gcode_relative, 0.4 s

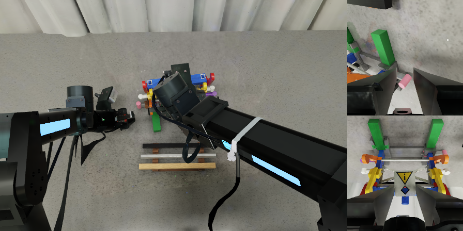R 432 -9 166, 61 2 -79, -4 100 -1, 37. L 429 147 51, 26 -57 -78, 12 82 -56, 23. Camera 148 36 761, 37 -4 -93, -9 -100 0

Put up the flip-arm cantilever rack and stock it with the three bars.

T1 G91 G1 X-0.3 Y-0.3 Z-0.5 A-0.1 B-0.2 C0.1 S0.0
T2 G91 G1 X0.0 Y0.0 Z0.0 A0.0 B0.0 C0.0 S23.5
